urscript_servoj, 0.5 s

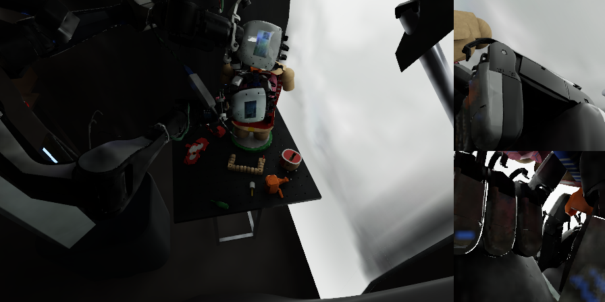R joints -19 -80 61 71 76 -44, 559 -12 270, 44 66 61, -85 52 4, 13, tips 52 97 72, 53 59 76, 28 80 14, 41 79 -2, 54 79 -14. L joints -13 -107 87 59 65 50, 550 -30 314, 14 23 -96, 92 -39 4, 31, tips 39 -102 74, 39 -44 76, 23 -73 15, 37 -72 0, 52 -72 -12. Camera 352 -564 630, 14 64 -76, 97 -23 -2
servoj([-0.3254, -1.3879, 1.0646, 1.2383, 1.3336, -0.7733]) # right
rq_move(219) # right
set_thumb([0.052, 0.097, 0.072]) # right
set_index([0.053, 0.059, 0.076]) # right
set_middle([0.028, 0.080, 0.014]) # right
set_ring([0.041, 0.079, -0.002]) # right
set_little([0.054, 0.079, -0.014]) # right
servoj([-0.2348, -1.8714, 1.5168, 1.0322, 1.1362, 0.8672]) # left
rq_move(175) # left
set_thumb([0.039, -0.102, 0.074]) # left
set_index([0.039, -0.044, 0.076]) # left
set_middle([0.023, -0.073, 0.015]) # left
set_ring([0.037, -0.072, 0.000]) # left
set_little([0.052, -0.072, -0.012]) # left

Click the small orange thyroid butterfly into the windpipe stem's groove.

rq_move(255) # right
set_thumb([0.052, 0.098, 0.072]) # right
servoj([-0.2244, -1.8632, 1.5255, 1.0332, 1.1166, 0.8730]) # left
rq_move(217) # left
set_little([0.053, -0.072, -0.012]) # left
